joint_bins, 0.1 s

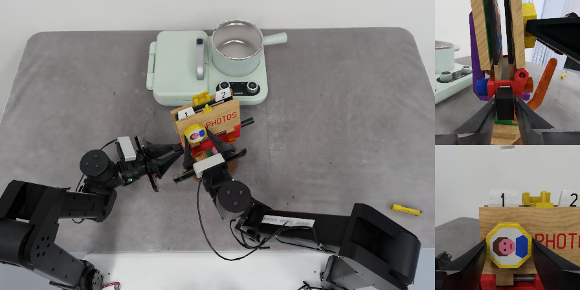R joints 61 92 40 58 35 -4, 308 29 224, 91 41 2, 41 -91 -1, 48. L joints -12 98 21 76 55 -8, 308 88 145, 41 -91 0, -90 -40 17, 18. Camera -12 -12 873, 42 -1 -91, -1 -100 0

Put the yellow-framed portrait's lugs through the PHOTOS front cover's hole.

128 128 128 128 128 128 106 128 128 128 128 128 128 0
